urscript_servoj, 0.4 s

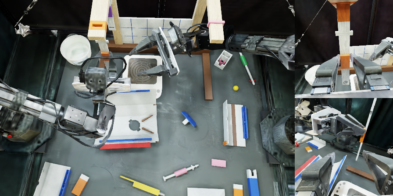R joints -38 24 11 109 67 -139, 158 74 227, -42 91 0, 89 42 16, 60. L joints -11 4 32 82 99 -126, 161 161 262, 100 2 0, 2 -100 -1, 22. Camera -183 23 836, 36 2 -93, 5 -100 0
servoj([-0.6615, 0.4200, 0.1903, 1.8999, 1.1708, -2.4244]) # right
rq_move(0) # right
servoj([-0.1987, 0.0636, 0.5592, 1.4345, 1.7295, -2.2054]) # left
rq_move(163) # left

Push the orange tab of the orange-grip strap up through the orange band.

servoj([-0.1988, 0.0521, 0.5511, 1.4426, 1.7319, -2.1870]) # left
rq_move(224) # left
